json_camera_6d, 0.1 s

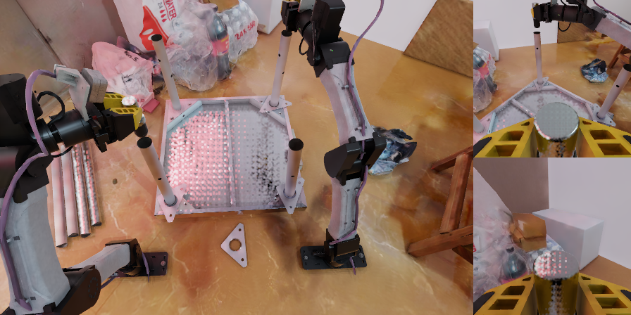R 158 -435 737, -27 -82 50, 96 -23 13, 26. L -203 -96 512, 74 -41 53, 65 63 -43, 27. Camera 900, 0 -51 -86
{"right": {"position": [0.158, -0.435, 0.737], "rotation": [-0.008, -0.516, -0.857, 0.964, -0.232, 0.131], "gripper": 0.026}, "left": {"position": [-0.203, -0.096, 0.512], "rotation": [0.160, -0.660, -0.734, 0.649, 0.630, -0.425], "gripper": 0.027}}

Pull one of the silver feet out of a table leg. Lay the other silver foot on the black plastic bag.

{"right": {"position": [0.200, -0.418, 0.729], "rotation": [-0.126, -0.560, -0.819, 0.952, -0.299, 0.059], "gripper": 0.000}, "left": {"position": [-0.195, -0.118, 0.515], "rotation": [0.072, -0.747, -0.662, 0.671, 0.527, -0.522], "gripper": 0.000}}
